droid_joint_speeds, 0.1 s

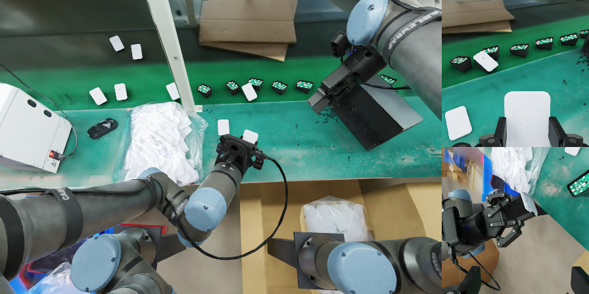R joints -85 -97 -97 -116 135 -46, 382 -218 289, -49 67 -56, 28 -49 -83, 87. L joints -127 -97 -149 28 100 -11, 333 -61 166, 74 -36 -57, -40 -91 6, 44. Camera 75 1 765, 37 3 -93, 3 -100 -2

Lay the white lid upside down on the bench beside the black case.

[0.29, -0.86, 0.46, -1.01, 0.06, -1.20, 0.00, -0.19, -0.82, 0.03, 1.68, 0.20, 0.22, 0.96]
